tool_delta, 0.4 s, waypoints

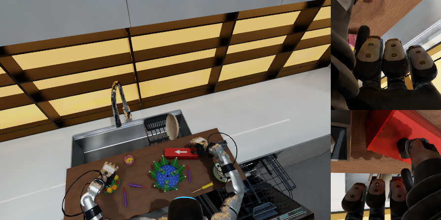R 156 943 456, -36 91 -19, 53 3 -85, 32, tips 11 -84 145, 10 -127 143, 12 -90 92, 28 -90 92, 44 -95 87. L -302 943 316, -25 96 11, 40 1 91, 34, tips -8 90 137, -10 137 136, 0 97 84, 14 99 85, 28 102 82. Camera 1038, -1 78 63, 100 1 0

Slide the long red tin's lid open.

R509498524500500500498 L500500500500500500504t500500500i500500500
